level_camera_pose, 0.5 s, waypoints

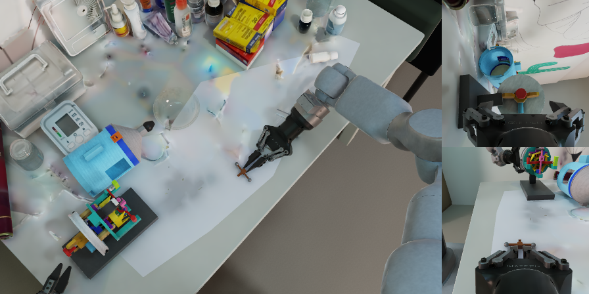R 65 1266 418, -70 47 -54, -60 1 80, 9. L -330 1162 168, 37 -5 93, 9 -99 -9, 101. Camera 1280, 0 94 35, 100 0 0
R516817354430547446440501580009 L418790292537495593509401491101

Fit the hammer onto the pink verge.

R509799354429546447440500580000 L418790292536495593508401492102
